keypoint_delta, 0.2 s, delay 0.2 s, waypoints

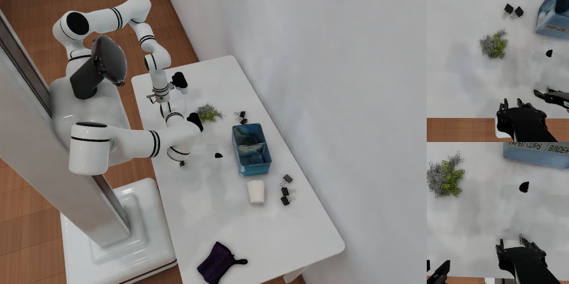R -148 1071 679, -2 100 4, 39 5 -92, 62. L -203 992 821, 0 100 0, 35 0 -94, 32. Camera 1088, 0 82 58, 100 0 0

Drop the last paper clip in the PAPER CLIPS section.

R510468482510500474489498526 L512507468498500505501500495
